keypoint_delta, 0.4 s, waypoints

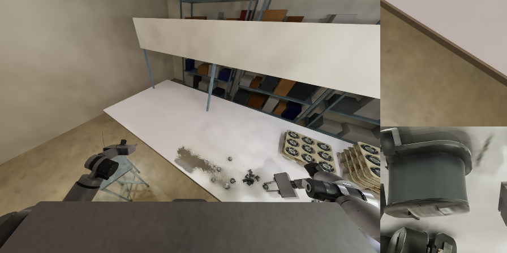R 564 860 212, -59 80 10, -17 -1 -98, 45. L -421 642 429, 1 66 75, 100 -1 -1, 78. Base. Camera 885, 0 72 69, 100 -1 0

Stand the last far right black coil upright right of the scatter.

R498502501493498455508499544 L500500500496500500505500500
